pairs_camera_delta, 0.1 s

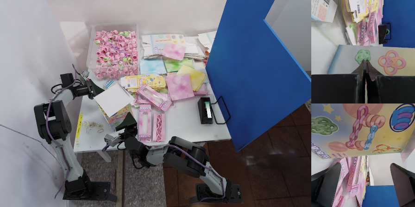R -141 84 893, -46 -72 52, 12 -63 -77, 87. L -289 -66 992, 83 -24 51, 39 -41 -83, 0. Camera 925, 0 -53 -85

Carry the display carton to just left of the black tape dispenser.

R: position x=-20 y=-3 z=+1 rotation rx=+0.0 ry=+0.1 rz=+0.0 | L: position x=+1 y=+16 z=-11 rotation rx=-0.2 ry=-0.2 rz=+0.1
